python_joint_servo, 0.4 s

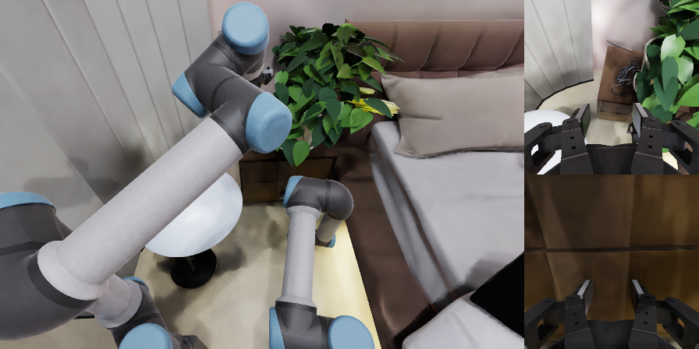R joints -192 -12 93 -243 -79 -4, 757 -219 130, 95 0 -30, 0 -100 0, 42. L joints -233 -93 72 -98 -56 -55, 538 -8 843, 69 3 -72, 15 -98 11, 46. Camera -105 -23 1187, 68 -3 -73, -4 -100 0
right.servo_j([-3.344, -0.206, 1.630, -4.248, -1.376, -0.069])
right.gripper.move(0.042)
left.servo_j([-4.064, -1.616, 1.254, -1.702, -0.971, -0.963])
left.gripper.move(0.046)

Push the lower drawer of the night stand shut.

right.servo_j([-3.339, -0.195, 1.610, -4.230, -1.380, -0.065])
